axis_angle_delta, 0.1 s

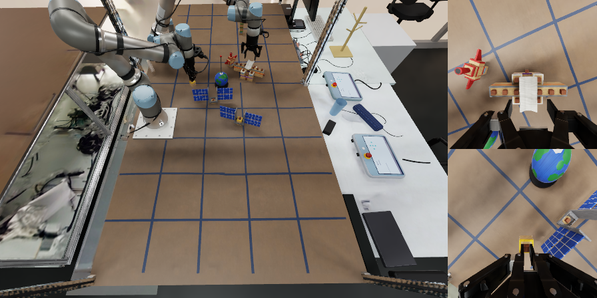R 222 -119 139, 0 0 -100, 70 -71 0, 13. L 615 68 151, 1 1 -100, 92 -38 1, 68. Camera 434 -1131 991, -1 49 -87, 100 -1 -1

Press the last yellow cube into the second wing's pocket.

right position: 5.3 -1.2 2.4; rotation: 0.00 0.00 -1.00 15.9; gripper: 0.0
left position: 0.0 0.0 0.0; gripper: 6.8
